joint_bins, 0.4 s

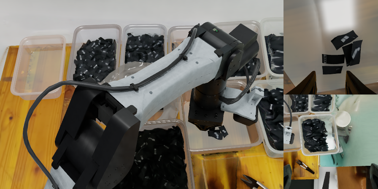R joints -12 77 98 -84 -7 -12, 276 -303 299, 46 3 -89, 3 -100 -1, 98. L joints -43 143 128 -75 0 55, 353 -66 25, 0 -1 -100, -99 14 0, 38. Camera -3 -1 703, 52 10 -85, 6 -100 -8

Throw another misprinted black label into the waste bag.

128 128 128 128 128 128 255 128 128 127 129 128 128 98
